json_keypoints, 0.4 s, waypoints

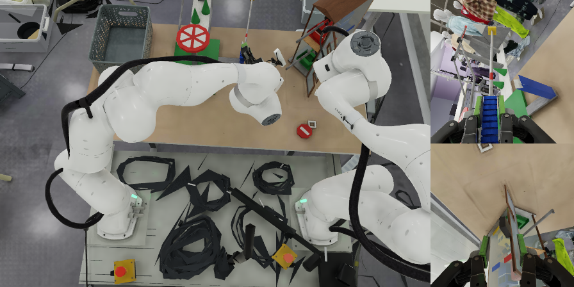R 401 -367 245, 35 -10 -93, 33 94 2, 37. L 540 -83 200, 96 22 -17, -5 -48 -88, 21. Camera -239 24 1178, 37 0 -93, 3 -100 1
{"right": {"points": [358.9, -355.4, 356.6, 391.6, -394.4, 244.2, 410.6, -340.5, 245.6]}, "left": {"points": [425.0, -109.3, 220.6, 539.2, -92.7, 182.0, 541.2, -73.2, 218.1]}}

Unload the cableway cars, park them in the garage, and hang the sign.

{"right": {"points": [358.5, -355.7, 356.0, 391.7, -394.0, 243.6, 410.4, -340.6, 245.2]}, "left": {"points": [446.2, -124.5, 169.4, 558.2, -93.2, 138.2, 558.4, -83.0, 155.6]}}
